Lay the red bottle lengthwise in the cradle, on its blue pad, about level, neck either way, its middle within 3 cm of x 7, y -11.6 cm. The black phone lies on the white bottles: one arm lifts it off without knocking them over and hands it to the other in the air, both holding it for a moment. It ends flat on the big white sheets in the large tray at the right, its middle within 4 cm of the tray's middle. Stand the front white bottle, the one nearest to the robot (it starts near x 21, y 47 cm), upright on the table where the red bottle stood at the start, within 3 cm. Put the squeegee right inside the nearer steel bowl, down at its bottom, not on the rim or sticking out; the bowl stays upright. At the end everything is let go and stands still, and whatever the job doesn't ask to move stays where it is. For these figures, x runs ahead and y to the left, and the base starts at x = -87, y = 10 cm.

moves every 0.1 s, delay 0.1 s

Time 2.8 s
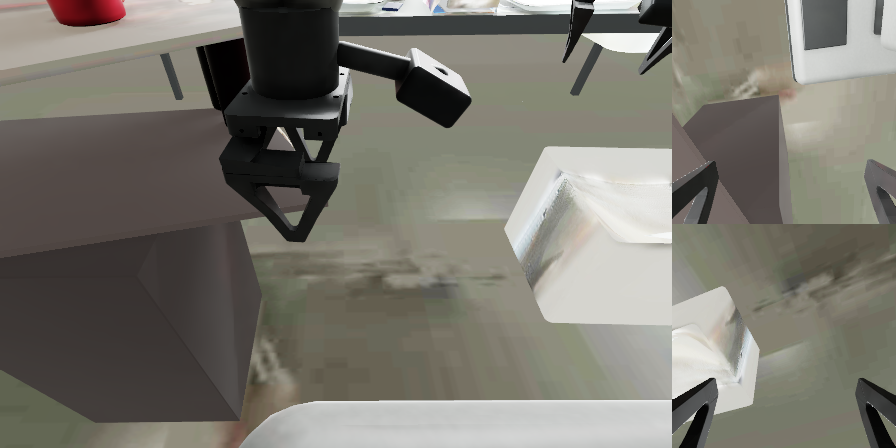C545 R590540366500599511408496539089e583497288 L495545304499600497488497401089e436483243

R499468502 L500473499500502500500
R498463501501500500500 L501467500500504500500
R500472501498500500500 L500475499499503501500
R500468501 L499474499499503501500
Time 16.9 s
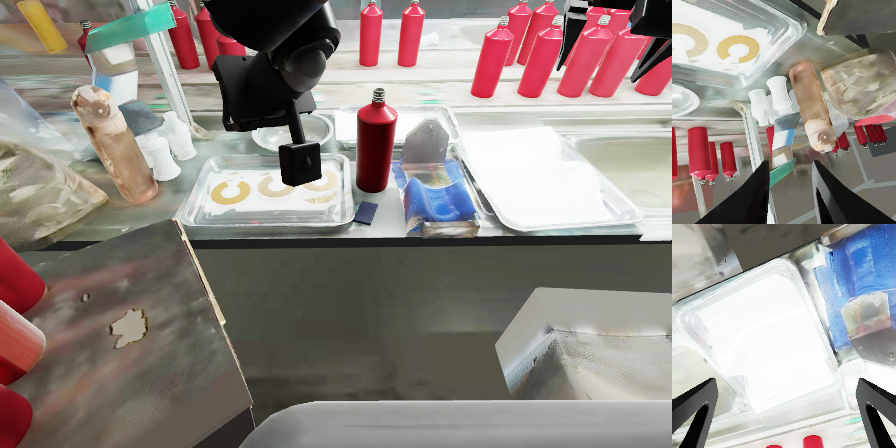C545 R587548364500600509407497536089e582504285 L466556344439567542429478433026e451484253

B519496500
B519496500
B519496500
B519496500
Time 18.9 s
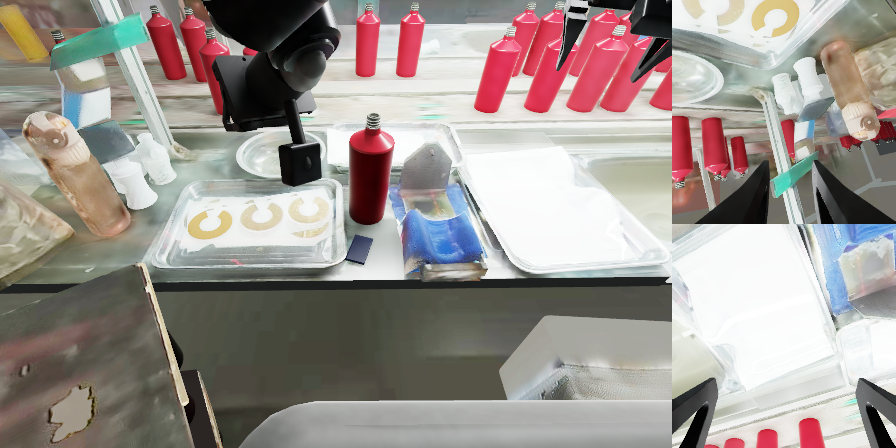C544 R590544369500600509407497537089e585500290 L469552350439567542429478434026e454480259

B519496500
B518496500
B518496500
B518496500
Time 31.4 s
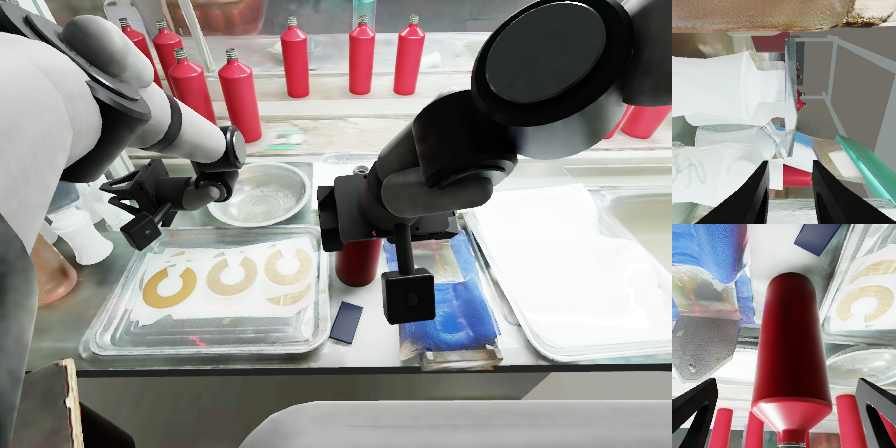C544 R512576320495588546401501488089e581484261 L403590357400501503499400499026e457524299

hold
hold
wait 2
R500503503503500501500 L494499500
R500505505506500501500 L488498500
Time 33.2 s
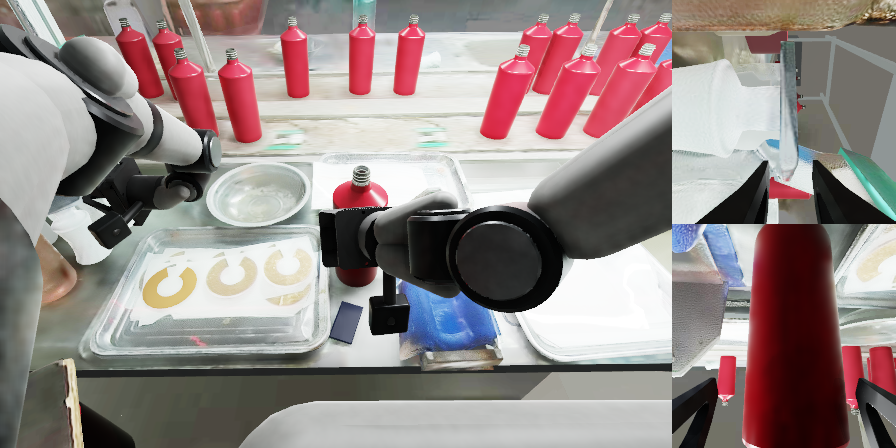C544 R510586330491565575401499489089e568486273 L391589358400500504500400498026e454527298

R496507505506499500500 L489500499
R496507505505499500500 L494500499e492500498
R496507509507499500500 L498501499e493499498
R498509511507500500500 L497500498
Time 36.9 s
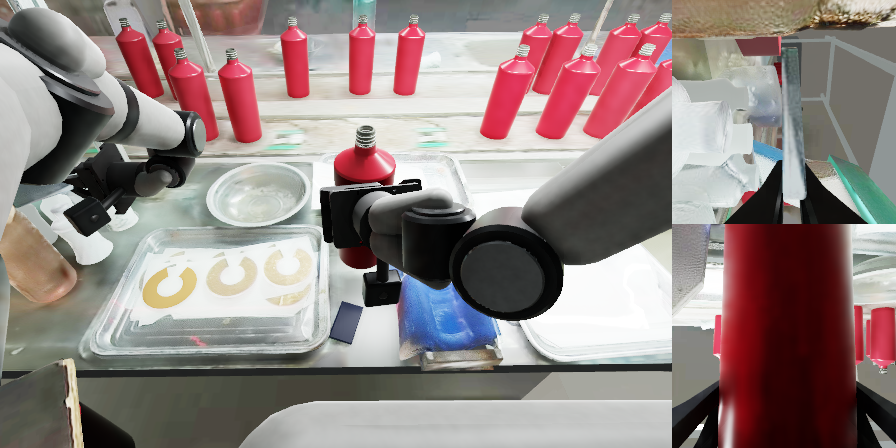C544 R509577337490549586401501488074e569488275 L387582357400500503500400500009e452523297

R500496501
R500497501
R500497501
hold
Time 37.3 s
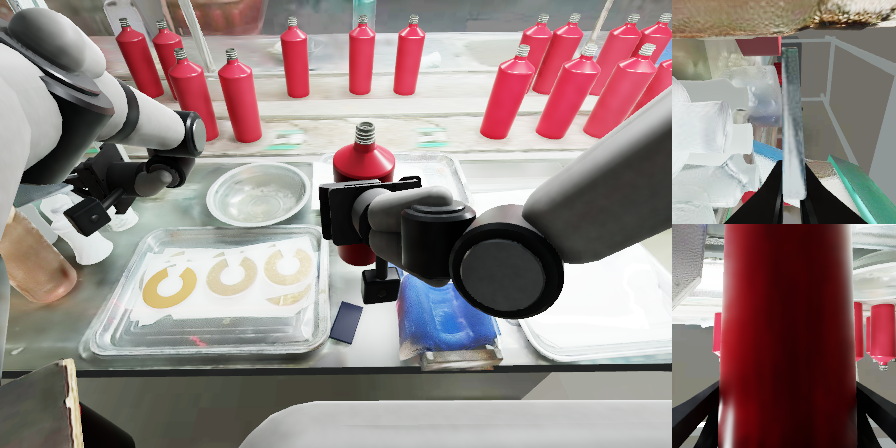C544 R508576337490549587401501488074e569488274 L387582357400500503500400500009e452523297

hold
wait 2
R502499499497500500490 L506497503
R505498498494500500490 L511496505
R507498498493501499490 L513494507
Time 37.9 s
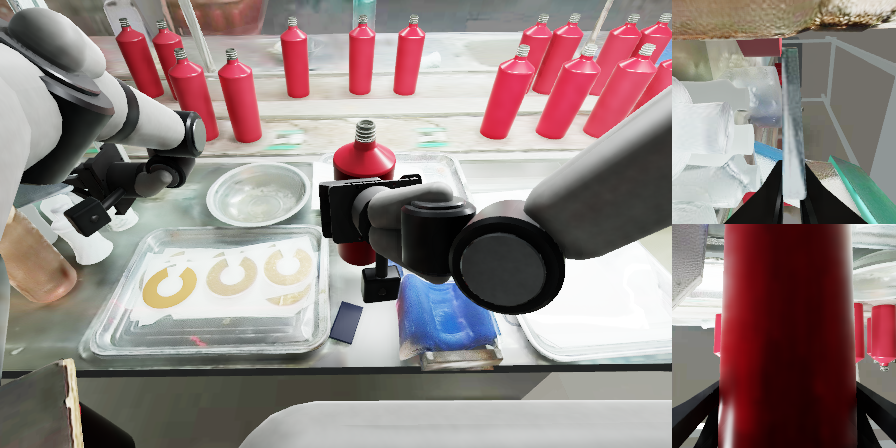C544 R509576337490551586401500488074e570487273 L387583357400501503499400501009e452523297

R505498499495501500490 L512491508
R505498498493500500490 L513491506
R508499496490500499490 L514491504502500500492
R511497497489502499490 L516490504
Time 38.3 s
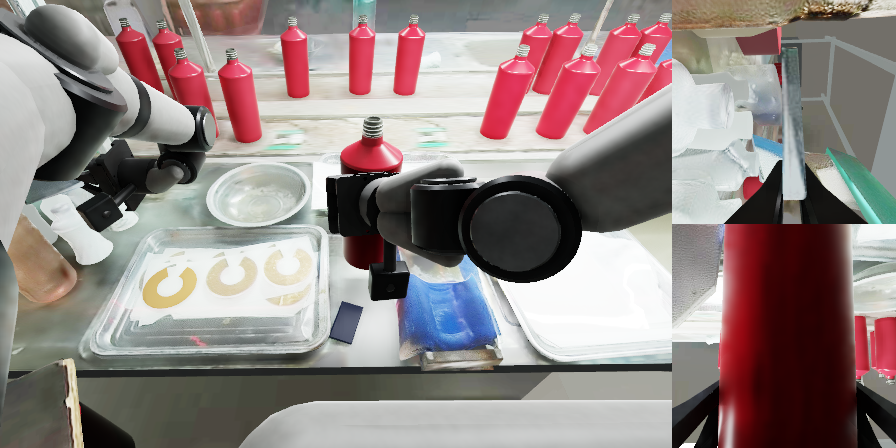C544 R511576336492559580401500490074e575487270 L392581358400501502500400501009e454523297

R509496498491501500490 L515491503501502501492
R508496500492501500490 L515492501
R511496501491502500490 L515492499501502500492
R511496499490502500490 L514491498
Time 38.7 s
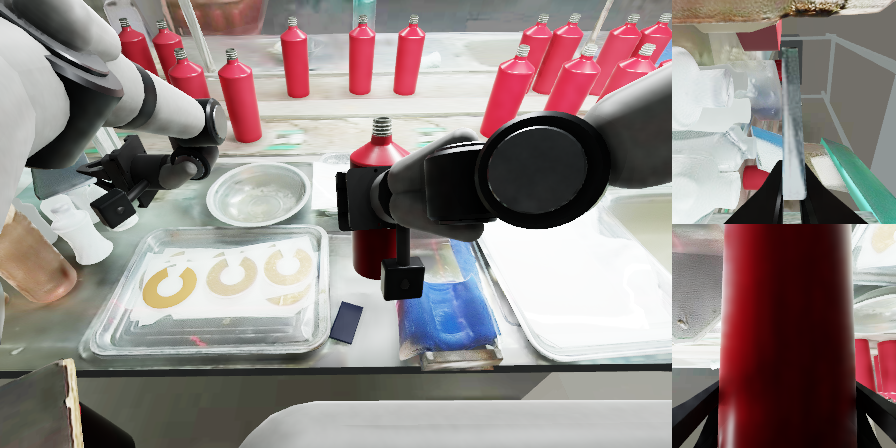C544 R514576334494570571400500491074e580486265 L398580359400502504498400500009e455520297

R510497500491501500490 L511490498501502501492
R509497500491501499490 L509490496e506488497
R509498499490501499490 L510490495501501502492e507487496
R511499498490502499490 L515491498501502501492
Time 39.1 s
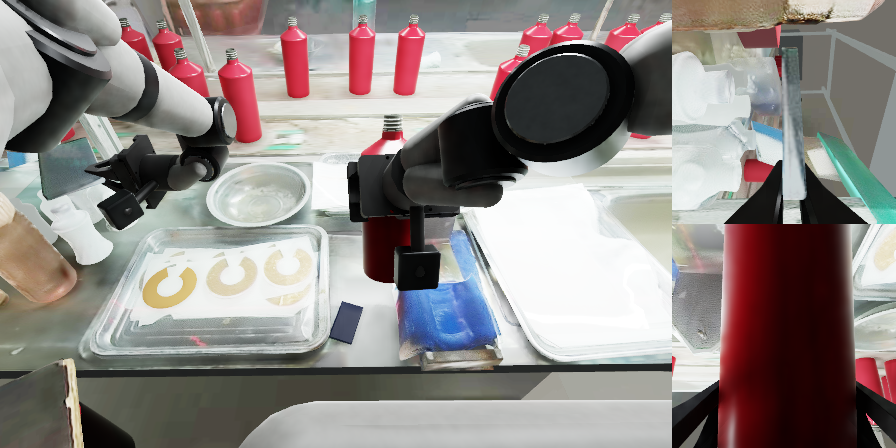C544 R518575333495579561400500493074e584486262 L402578356400501506499400501009e455516295

R510500498491502500490 L517492501501503500492
R510500498490502500490 L515492499501503501492
R510501497489501499490 L514491498502503501492
R511501498489502499490 L514491497
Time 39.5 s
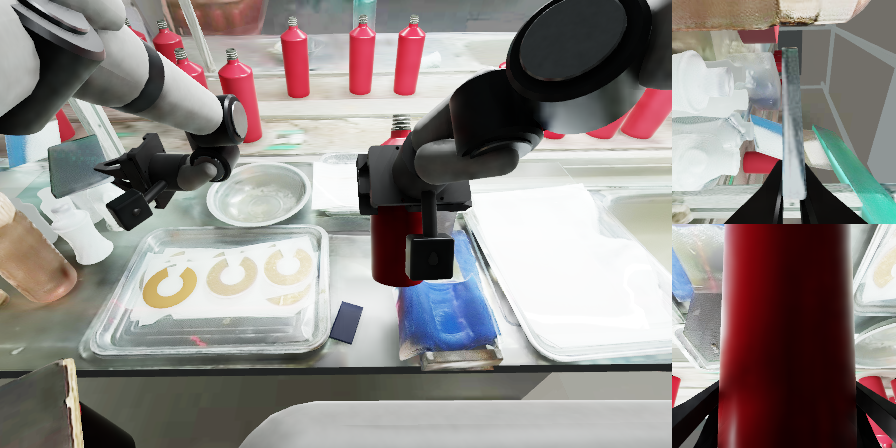C544 R521575332496587550400499495074e585486261 L408577356400502510498400500009e457512294

R509502497490501499490 L511491497501502501492
R509502497490501499490 L511492497501503501492
R509503496489501499490 L512492497501503501492e508489496
R510503496488501500490 L514491498501503501492e510489497
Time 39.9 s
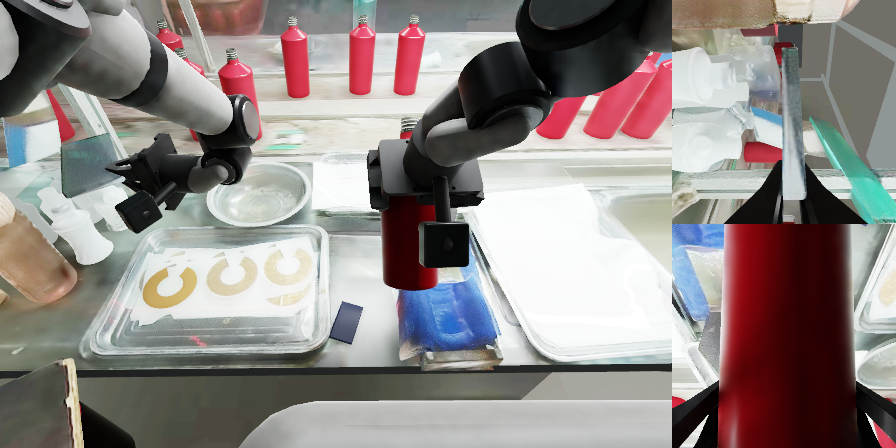C544 R524575331498593538400499497074e586487263 L413576354401502513498400500009e458509292

R508503496490501500490 L514493500501504501492
R508504495490501500490 L517495502501505500492
R508505494489501499490 L517496500500505499492
R508505494488500499490 L517494500501506499492
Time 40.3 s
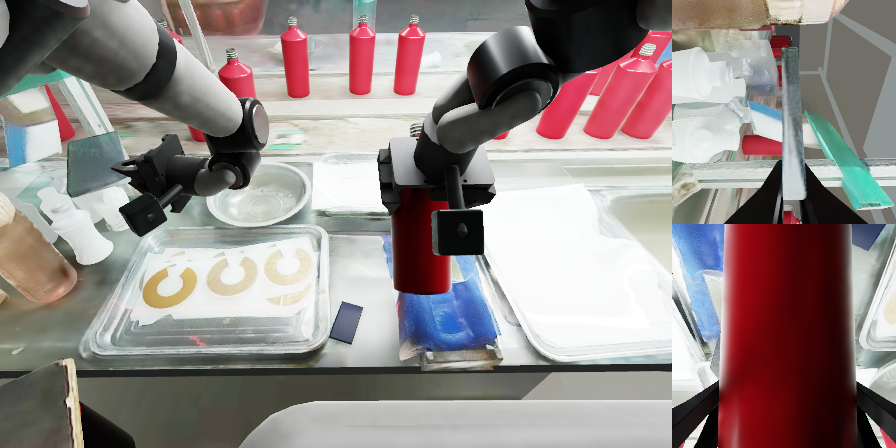C544 R528576329499597525400499499074e587489265 L417574352402501517499400500009e460505291

R506505494489500500490 L514493501501505500492
R504506493489500500490 L514494502501506500492
R505508492488500499490 L514495502501507500492
R505508492488499499490 L516495502501508500492
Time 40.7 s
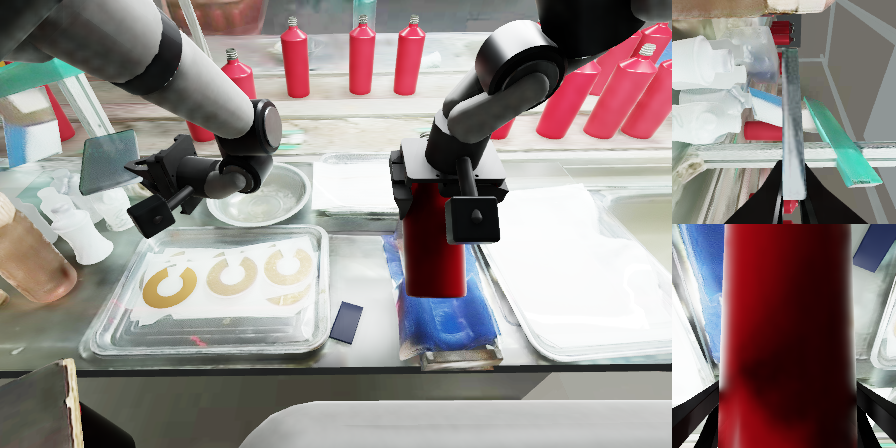C544 R531578328500599512400500501074e587491268 L423573352403502525498400500009e461503289

R504507493489499500490 L513495502501507500492
R504508493489499501490 L514495503501507500492e508491496
R504509492488499500490 L515495504501508500492e509491496
R505511490487499500490 L518495505500509500492
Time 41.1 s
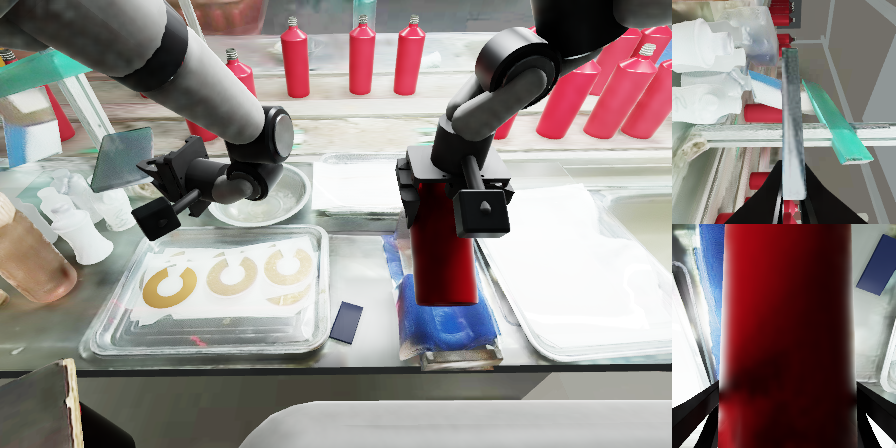C544 R534580326500600498400500501074e587493272 L428573352406502533498400500009e462500287

R503509491489499500490 L517496504500509500492
R503510491489499500490 L515497504501509500492
R503510490488499500490 L516497505501510500492
R504512489487499501490 L516497505501510500492
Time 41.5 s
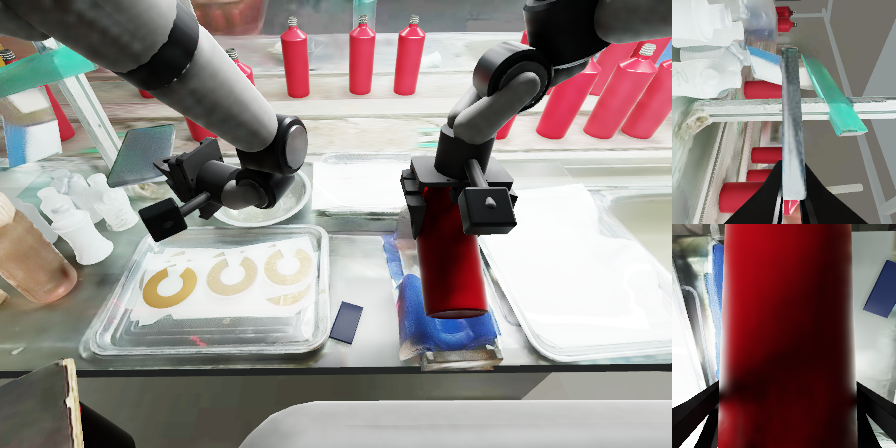C544 R536584324500599484400501502074e586496277 L434573353410502544498400501009e464497285

R504511490488499501490e502513514 L514496504501509500492
R504512490488499500490 L514497504500509499492
R503511490488498501490 L516498505500510499492
R502511490488498501490 L517497506501511500492
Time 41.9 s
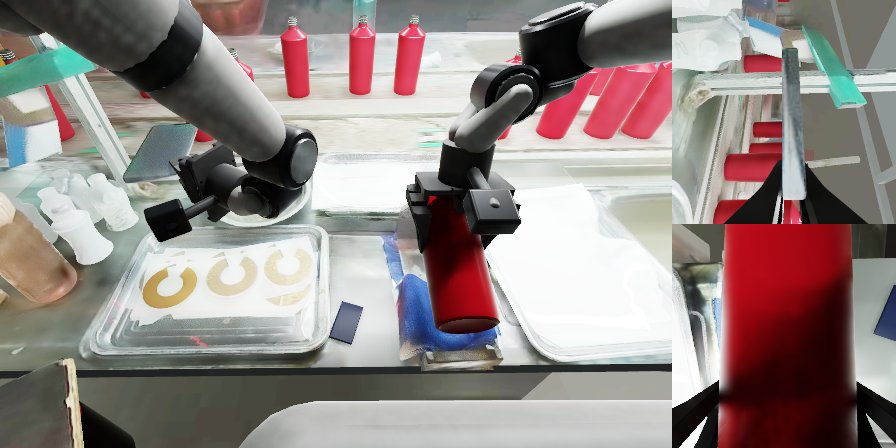C544 R538588321501595470400501502074e586501281 L440573354417502556498400501009e464495284

R502510490489499501490 L514497505501510500492e492497496
R502511491491499501490 L514498504500510499492e490498496
R502512492492498501490 L514498504500509499492
R502513492491498501490 L516499504500511499492
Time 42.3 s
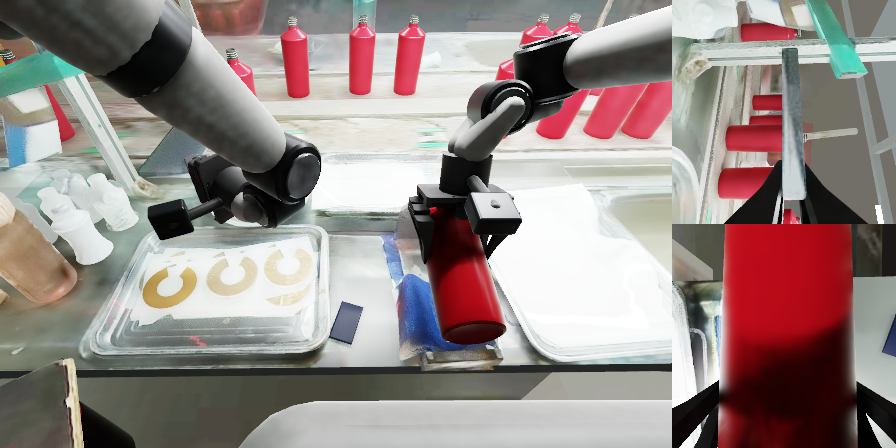C544 R540592319500591459400501502074e586506285 L445573355425502566499400502009e463494282

R501512491492499501490 L516497505501510499492
R499512493495499501490 L515497505501509499492
R499511494497498501490 L514497505500509500492e488500497
R499512496498498501490 L513497505500509500492e485501497
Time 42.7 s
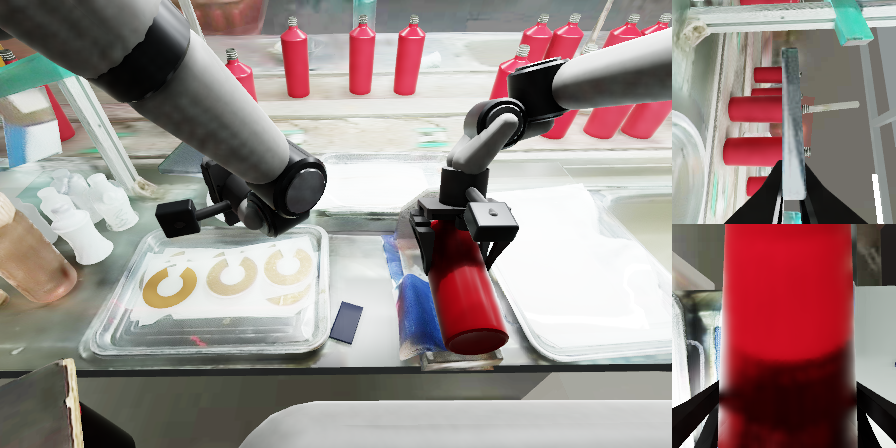C544 R541596318500588453400501502074e585510288 L451573356435503576499400502009e462493281

R499511497 L511498503500508499492
R498508497 L509500502500506499492
R497506497 L509499502500506499492
R497507498 L510497503501506499492e489502498
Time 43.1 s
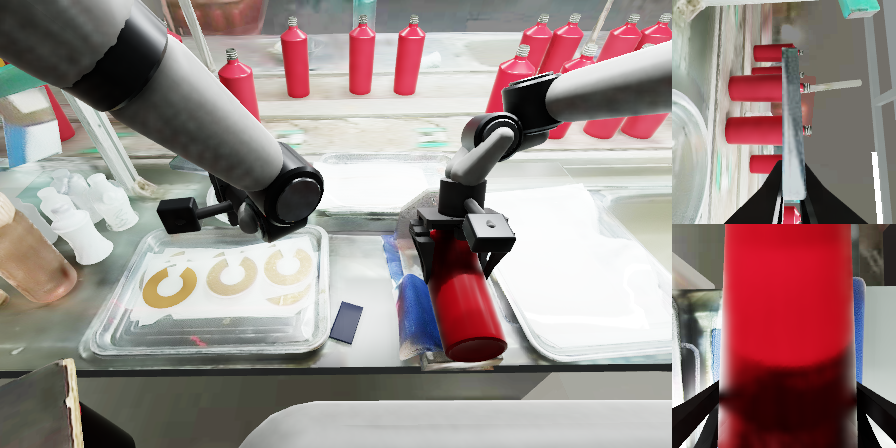C544 R541600317500588452400501501074e586512290 L455573357443504582499400503009e458494280

R497507498 L510496503501506499492e487503498
R497507497 L507499503501505499492
R497506497 L507499502500505500492
R497505498 L508499502500505500492
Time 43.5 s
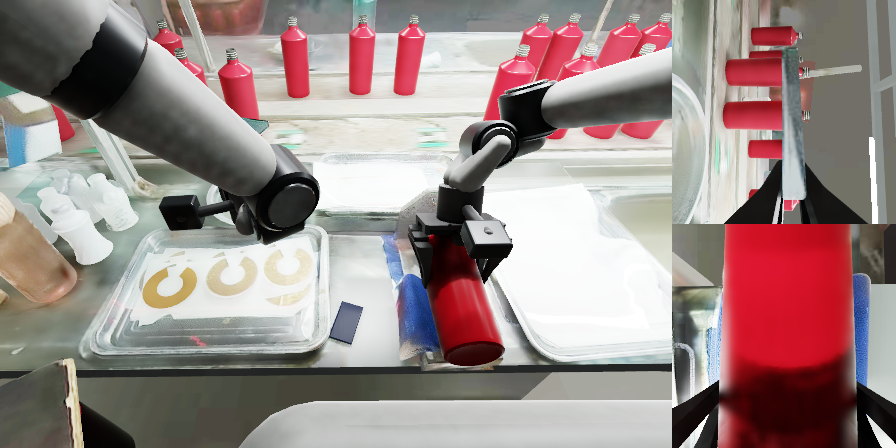C544 R541602317500588452400501501074e586513290 L458573358449503586498400503009e455495279

R497504498 L508498502500504500492e490504499
R497504498 L507497503501504500492e487505499
R497504497 L504499502
R497503497 L505499501500503499492
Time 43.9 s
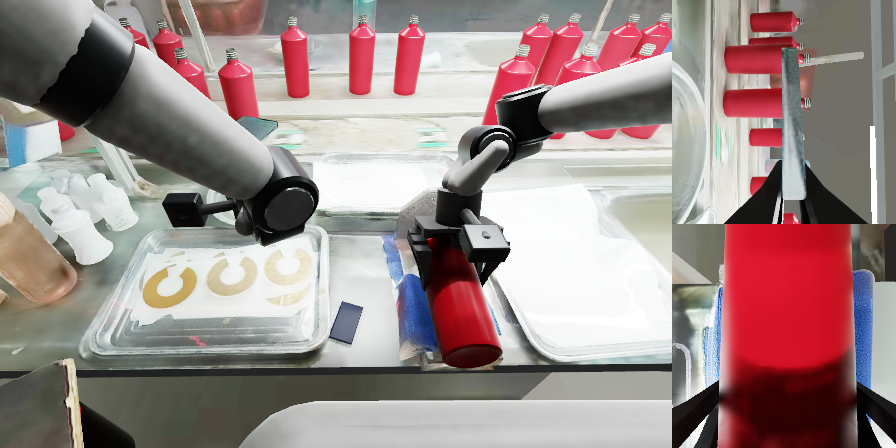C544 R541604317500588452400501501074e586514291 L460573358454504589499400504009e452496279

R497501497 L507496502501504499492
R497500497 L507496503501504500492
R497500497 L507496503501504500492e490504499
R498500498 L508497503501504499492e488505499
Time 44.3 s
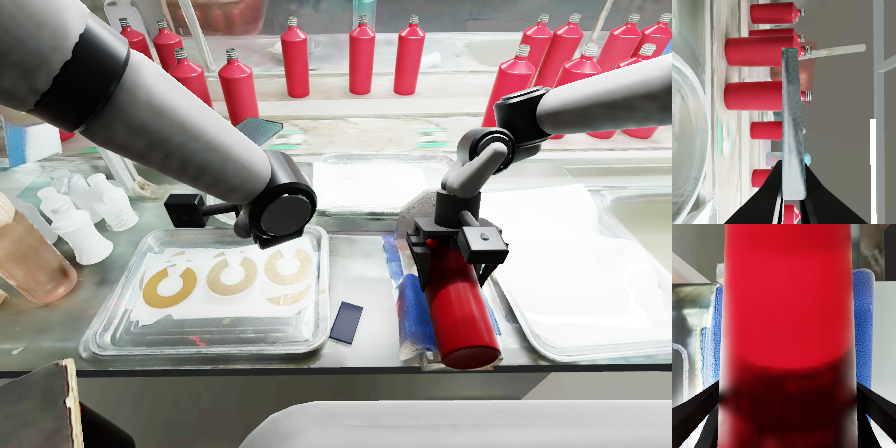C544 R541604317500588452400501501074e585515291 L462573359458503591499400503009e451496279

L505499502500503499492
L505500501499503500492
L506498501500504500492
R501499499499500500517 L504497501e493503499
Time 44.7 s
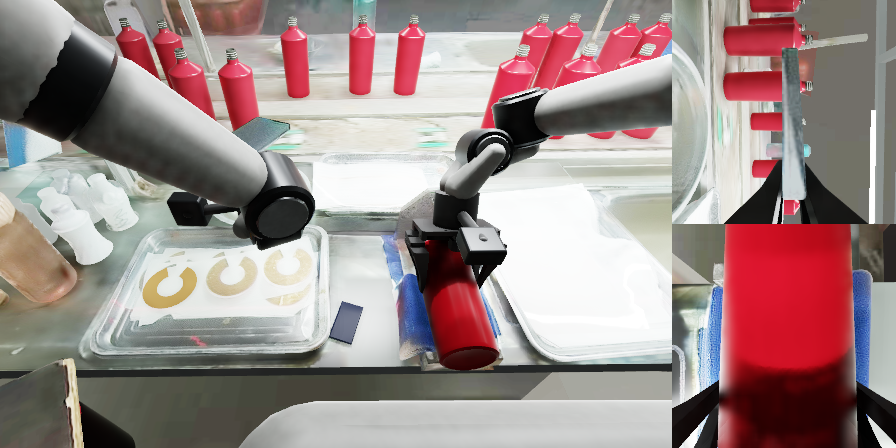C544 R540605317500588452400500501074e585515291 L464574359462504592499400504009e449497279

R501499499499500500516 L502496502e493503499
R501500500499500499515 L500498502
L502498501
L503497502
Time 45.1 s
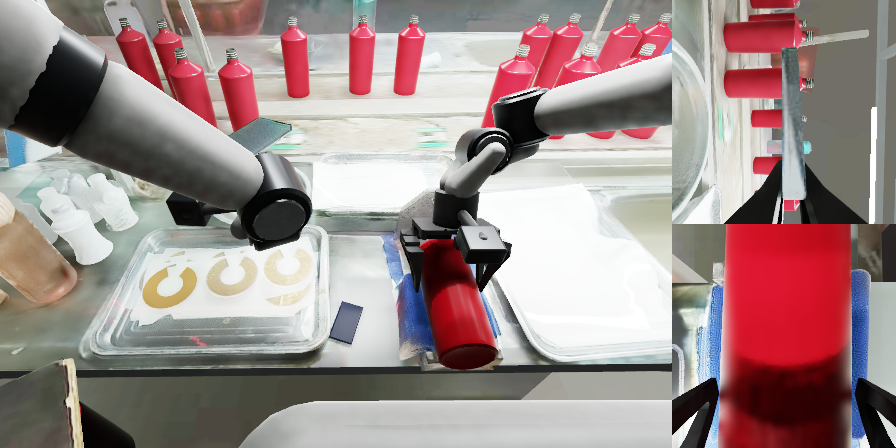C544 R540604317500588452400500500088e585515292 L464574359463504593499400504009e447498278

L503497502
L501498501
hold
hold
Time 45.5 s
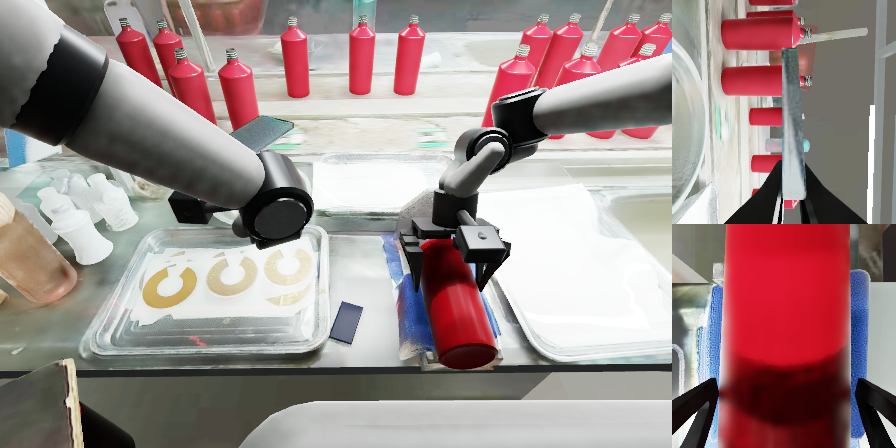C544 R540604317500587451400500500088e585515292 L464573359463504593499400503009e447498278

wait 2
R500494502
R500488505
R500486508
R500485508
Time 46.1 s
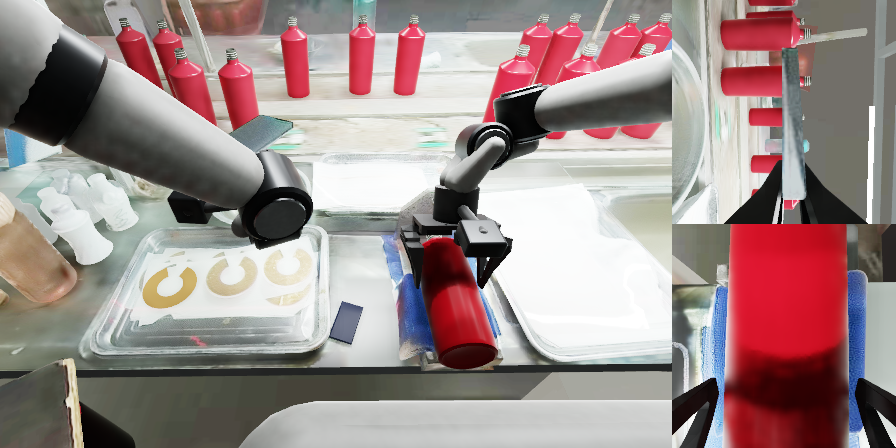C544 R540602318500587451400501501088e584514292 L464573359463504593499400503009e447498278

R499486507 Le493504500
R498486508501501500500 Le492505500
R498486509502503500500
R498485509502503499500
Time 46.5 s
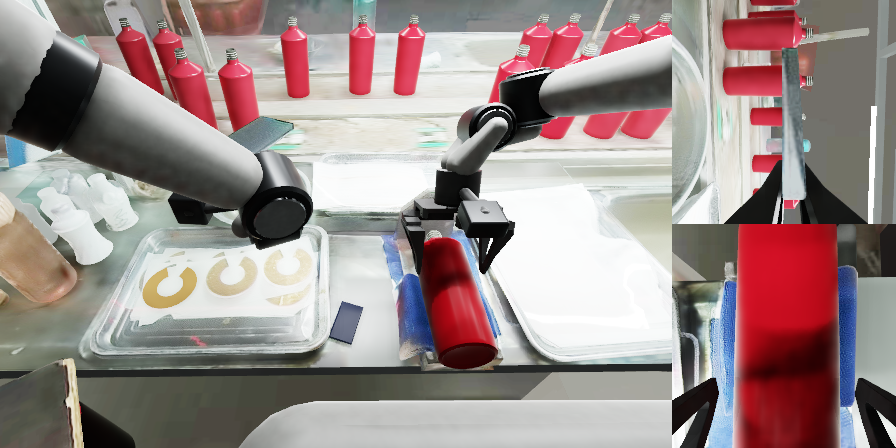C544 R540598321500587451400501502088e583513291 L464574359463504593498400504009e445499278

R498485510502504499500 L501497500
R498486511502504499500 L501498500
R498486510502504499500e492488497
R497486510503506498500e491485496 L505499499500501499492
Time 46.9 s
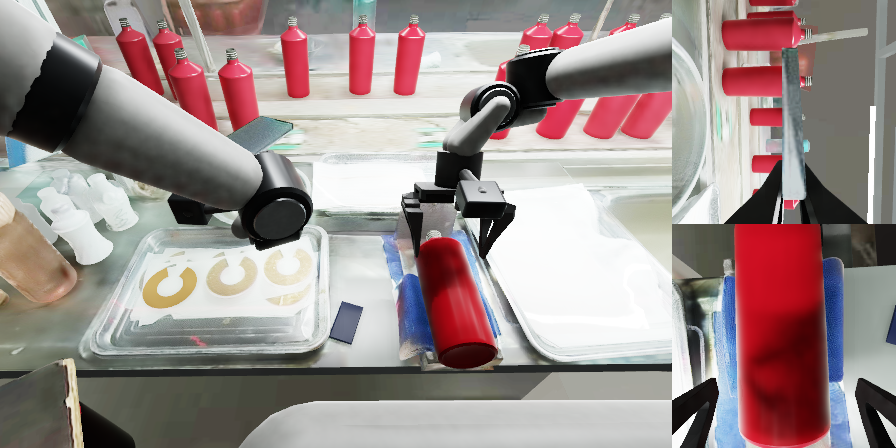C544 R539593324498588453400502507088e582510290 L464573359463504593499400504009e445500278

R496486510504508497500 L509499497499503499492
R494487510504509498500 L512500496499505500492e494502499
R495488508503509498500 L512500496499505500492e494502499
R495489508503509498500 L511502495499505499492
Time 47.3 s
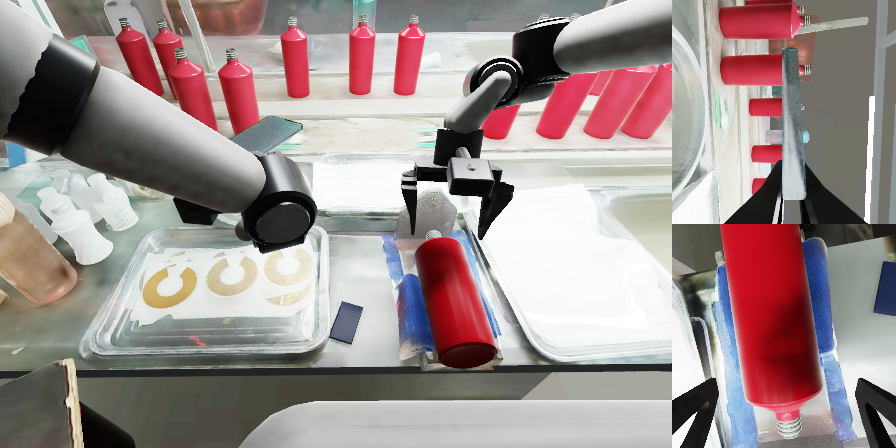C544 R538587329497590457402505518088e580505288 L468573358468504595499400503009e445500278

R495488508503509498500 L512503494498505500492
R495488508503510498500 L512503494498505500492
R495489506503509498500 L512502496498505500492
R495490507503509498500 L512501496498505500492
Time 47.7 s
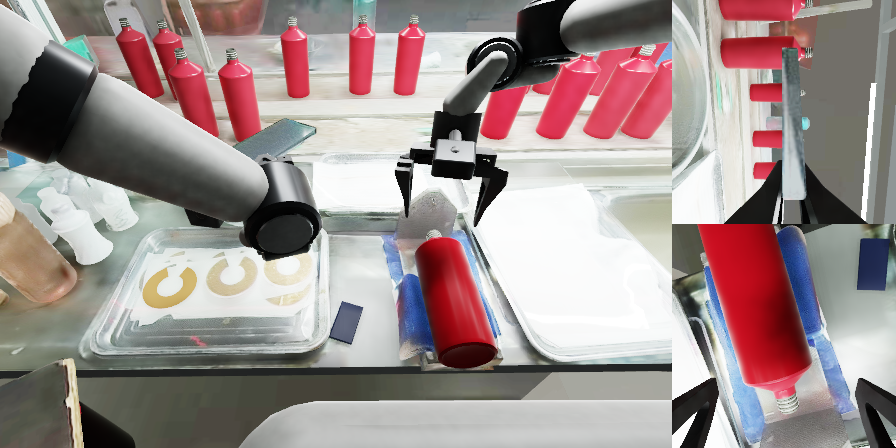C544 R536583333495592462405508531088e579502286 L473573356474504596499400504009e444500278

R494489508503509498500 L513500495499506500492e496501499
R494488508504509497500e492487493 L514501494499506499492e495502499
R495489507504508498500e492488493 L510504494498504499492
R494489508504508498500 L511503496498504500492
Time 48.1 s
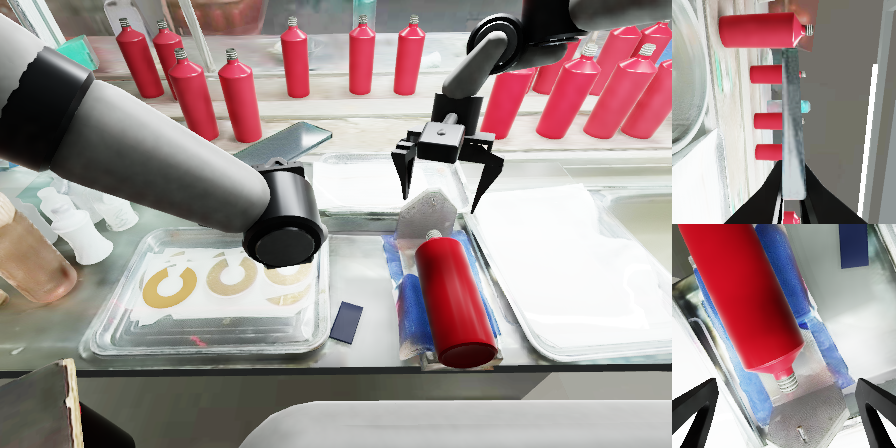C544 R535579336494594467411510544088e577498284 L478573354481505598499400505009e443500277

R494489508503509498500 L514502495498506500492
R495489508503509497500 L514502494497506500492
R495490507503508497500 L513501495498505500492e496502500
R494490507503508497500 L512501496499505500492e496503501
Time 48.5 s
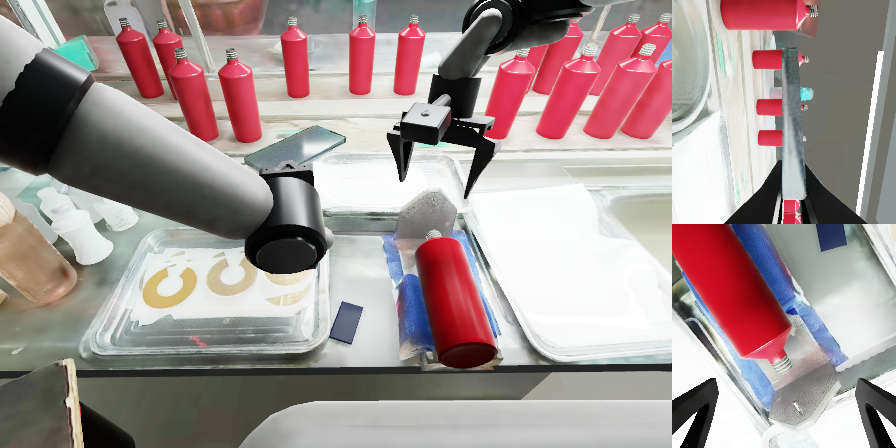C544 R534575340493596472417510555088e575495282 L483573353488506599500400506009e443500277

R494490507503509498500 L513504494498505500492
R494489507503509498500 L512504494497505500492
R495490507503508498500 L512503495498505500492
R494491507503508497500 L513501495499505500492
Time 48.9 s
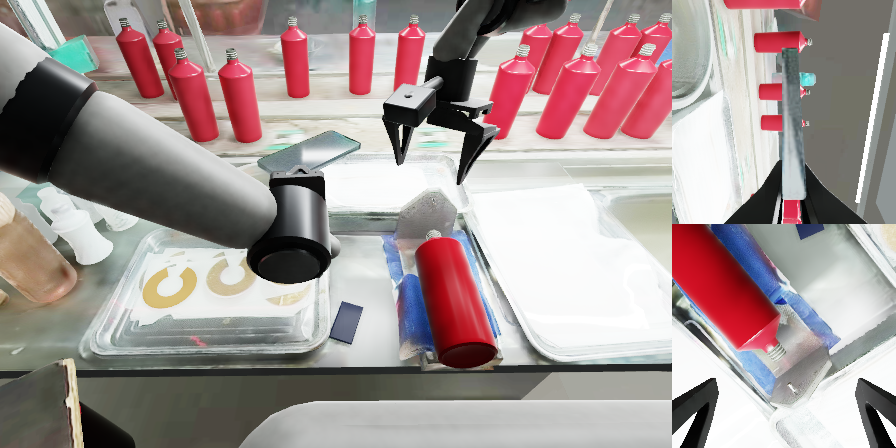C544 R532571344493597476425511566088e573492280 L487574351494507600500400507009e443501278

R494490508504509497500 L514501494498506500492
R494489509504509497500 L516501494498507500492
R495490509504508498500 L513501495499505500492
R492493508503508498500 L513502495499505500492
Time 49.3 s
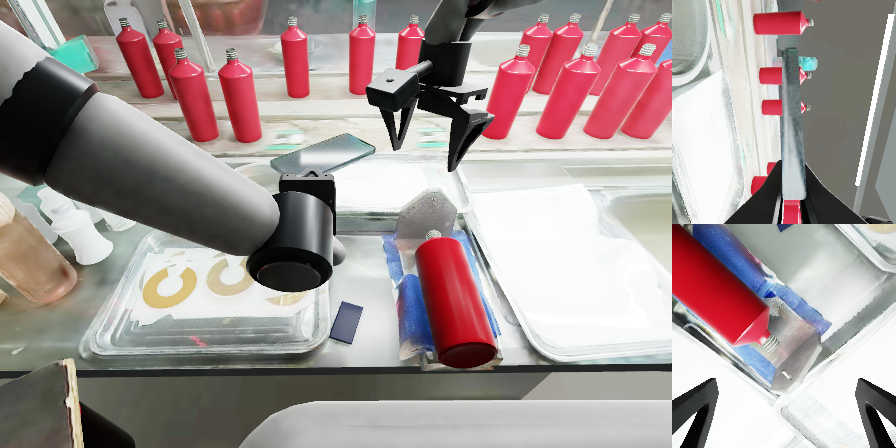C544 R530567346495598481434511575088e570490278 L492574349501508600501400508009e443500278

R491494510503508498500 L514502494498506500492
R489493511504508498500 L514501494498506500492
R488494511504508498500 L514501495498505500492e510491499
R492495508503505498500 L510501496499504500492e510491500
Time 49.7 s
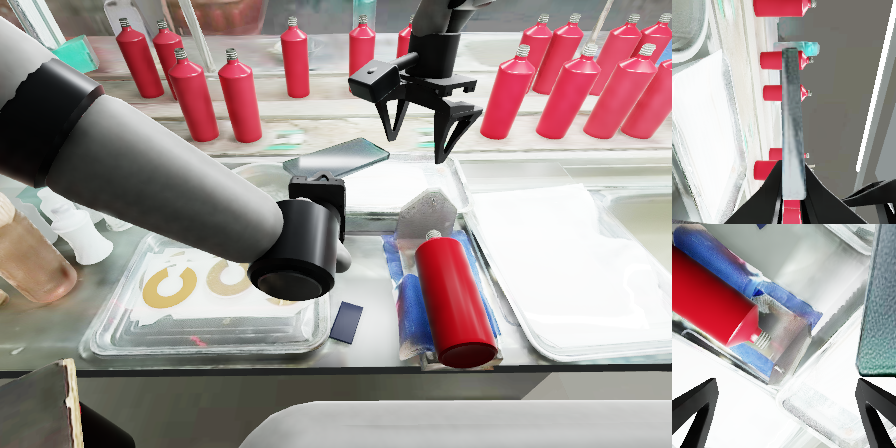C544 R527566350496599485444511582088e566489279 L497574347508508599501400508009e445499278

R490499506502503499500 L509501497499503500492
R488502505 L507502497498503500492
R486504505 L507502497498503500492
R487504505501501500500 L507501497498503500492
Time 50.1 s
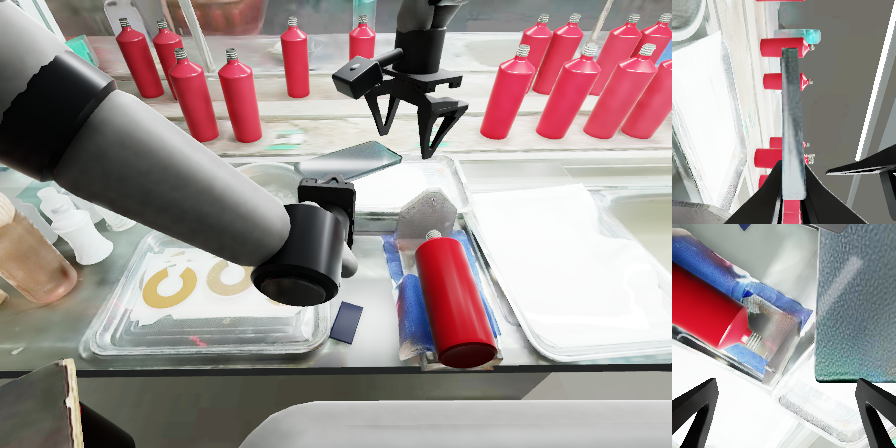C544 R523565352498599487448510585088e562489280 L500575346512509599501400509009e447498278

R490505505 L507501497499503500492e508493499
R489504504501502501500 L507502496499503500492e510492499
R490503504 L507501497
R493502504 L504500499499501500492
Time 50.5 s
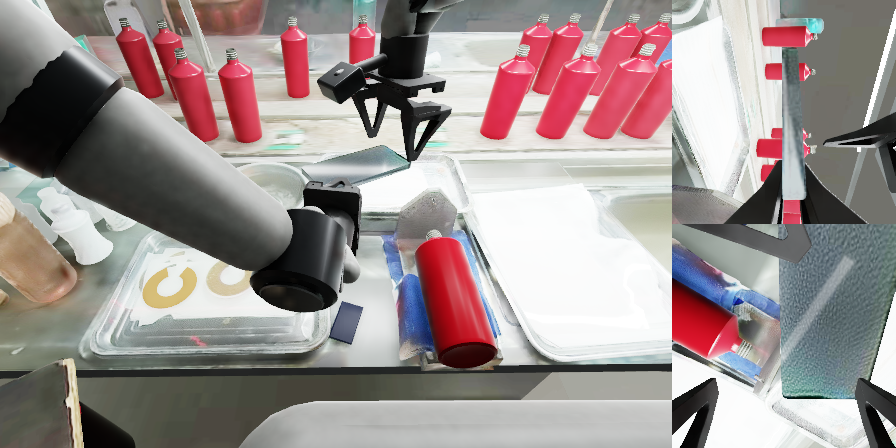C544 R520567353498599488449510586088e560490281 L502576345516510598501401510009e449496278

R493502503
R494502503
R493503503
R494502503
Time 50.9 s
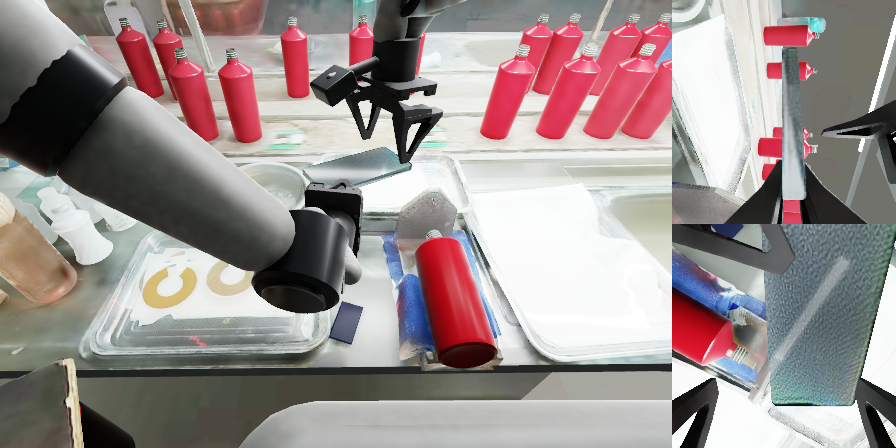C544 R517569354498599488449509586088e559491283 L503576344516510598501401510009e450496278

R495502502 Le505494498
R495502502 Le506494498
R495502503
R495502503
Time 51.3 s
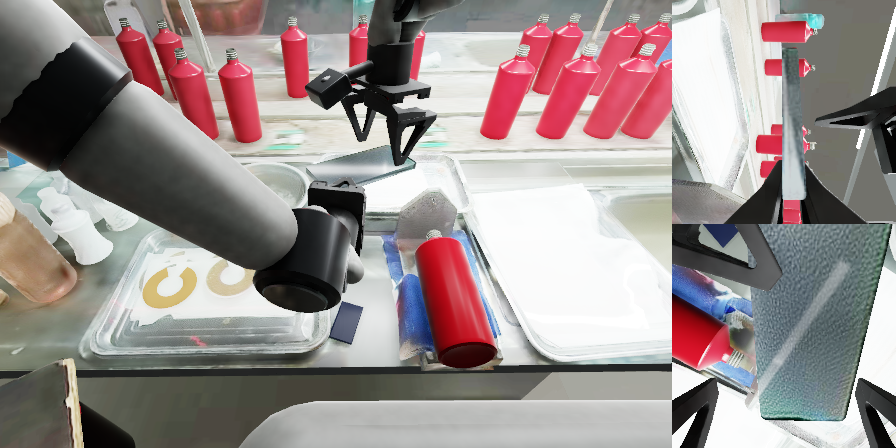C544 R516570354497599488449510586088e558492284 L504575344517510598501400510009e451495277

R495502503 L498501500
R495502502
R495502502
R495501503
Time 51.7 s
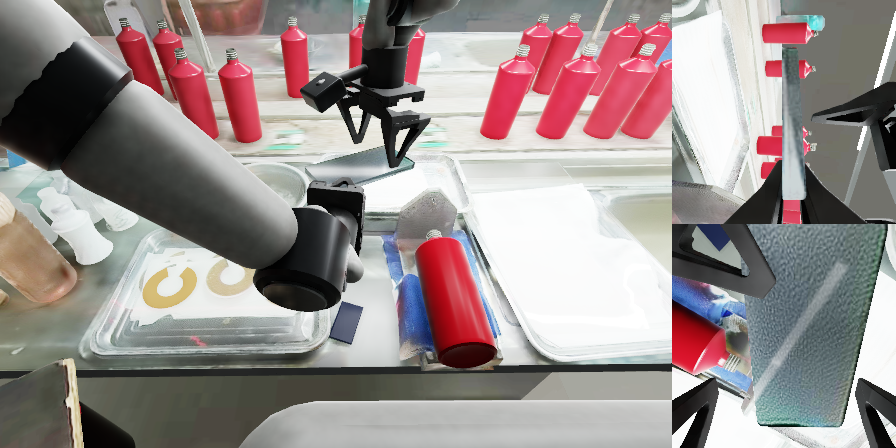C544 R514571355497599487449510586088e557492284 L504575345517510598501401510009e451495277

R495502503
R496502503
R497501502
R499499502
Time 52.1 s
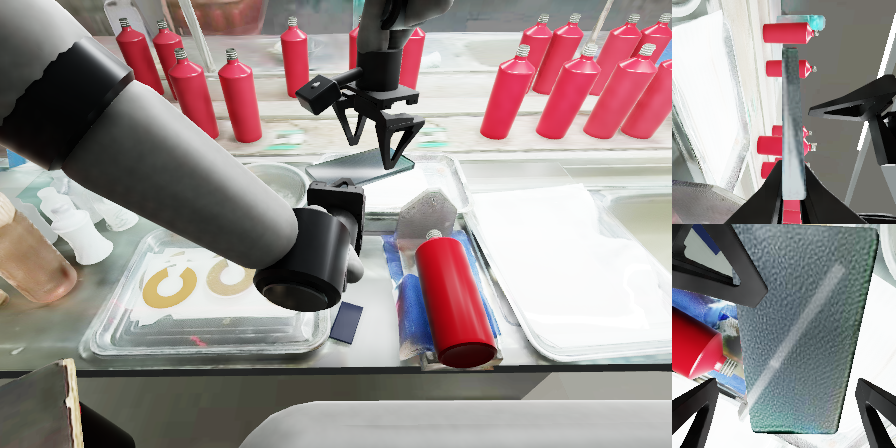C544 R513572355497599487449510586088e556493285 L504575344517510598501401510009e451495278

R499499502
R499499502
R499499502
hold
hold
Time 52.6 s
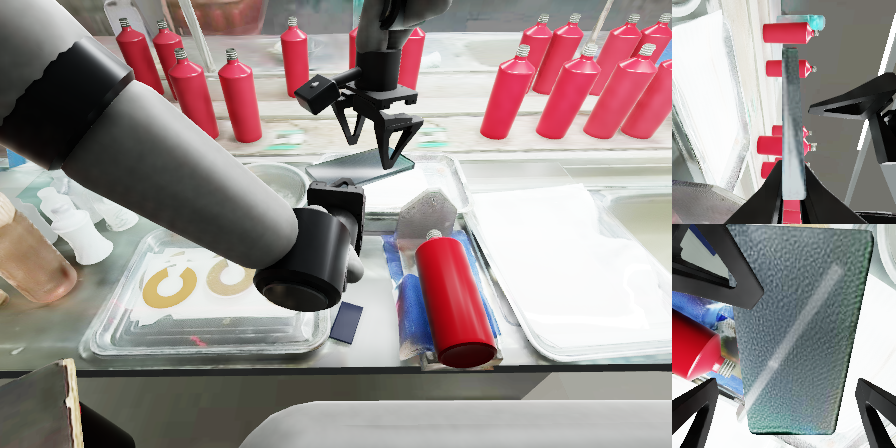C544 R512572355497599488450509586088e556493285 L504575344517510598501401510009e451495278

hold
R499503502501500499500
R498506504
R499505503
R502502502
R503503501
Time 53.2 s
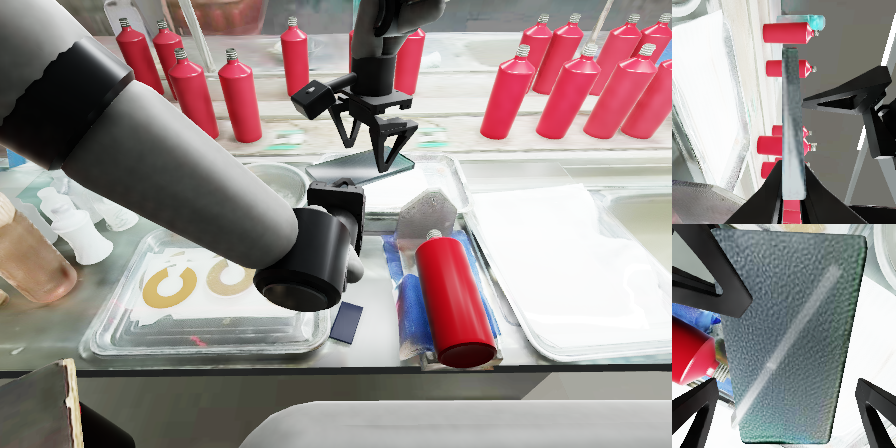C544 R511574356497599488450509586088e555494286 L504575344517510598501401510009e451495278

R502507500
R501508499
R501506499
R502505499
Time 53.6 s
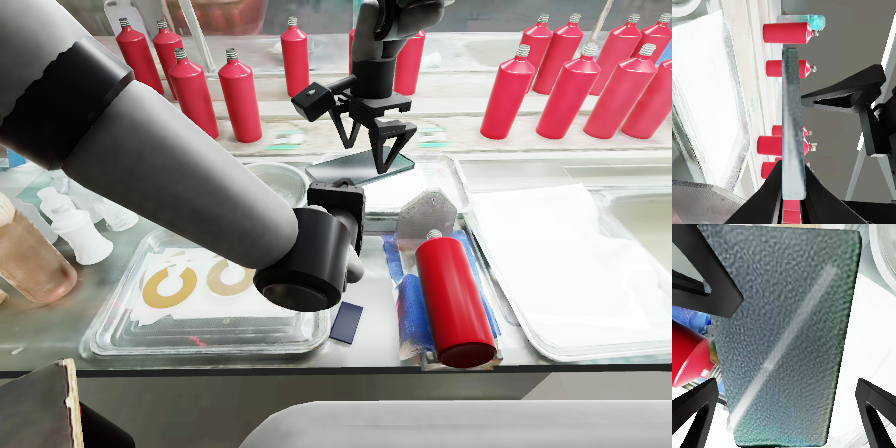C544 R511575357496599490450507586088e555495287 L504575344517510598501401510009e451495278

R501505498
R502506498
R501507497
R501507497
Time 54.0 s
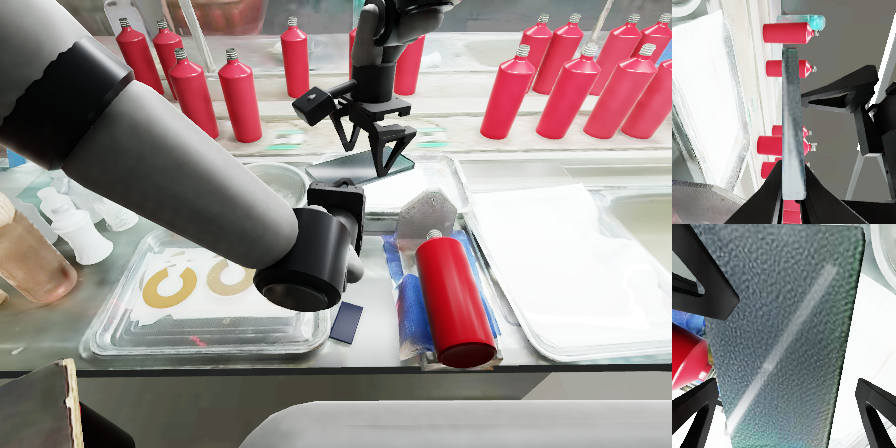C544 R511576357496599490450507586088e555495287 L504575344517510598501401510009e451495278

R501505497
R501503498
R502502498
R501502498500500499460
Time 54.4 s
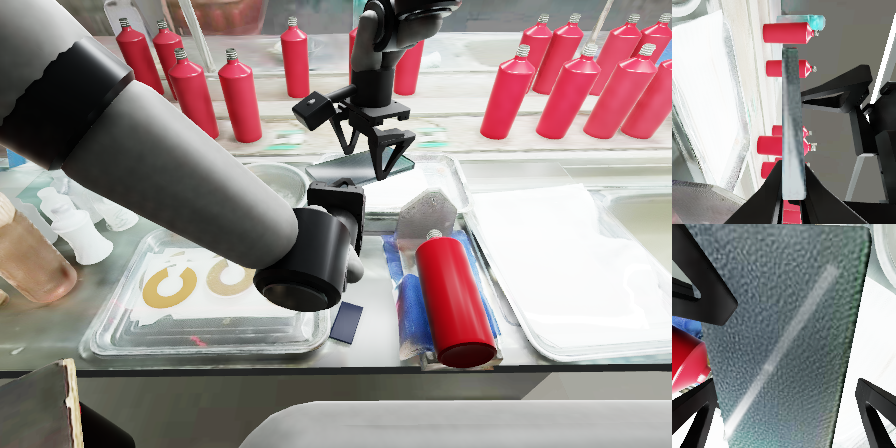C544 R511577357496599490450507586088e555495287 L504575344517510598501401510009e451495278

R502502498500500499460
R502501500500500499460 L501499499
R502500500500500499460
R502500500500500499460 L501498499
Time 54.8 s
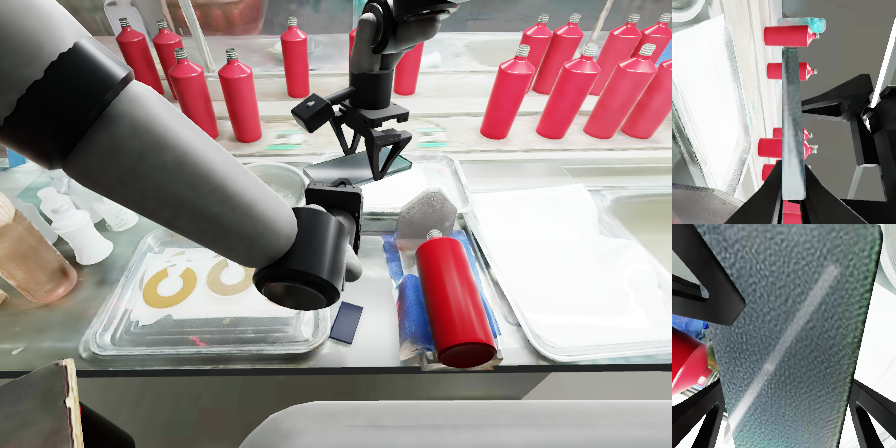C544 R511578356496599489450507586077e555495287 L503576345516511598501401511009e451495277

R502500500 L501498500
R502500500 L501498500
R502500500
R502500500
hold
R502500500
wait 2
L500499500500501500524
L500499500500500500524
L500499500500500500519
R496497500 L498502499
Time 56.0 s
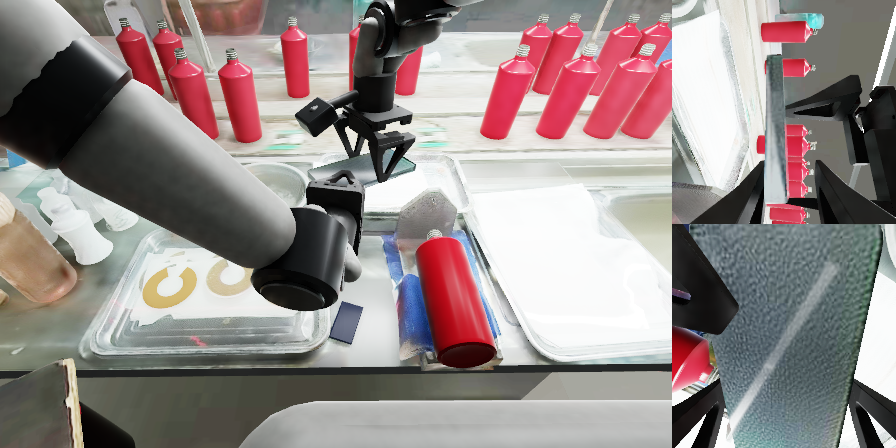C544 R512579356498599489451509586077e555496287 L503575345517510598502400510030e451495277

R498497500 L498502499
R498497500
R498497500
R498497500 L499499494
R498497500 L498498488499499500500
R499498500 L496498485
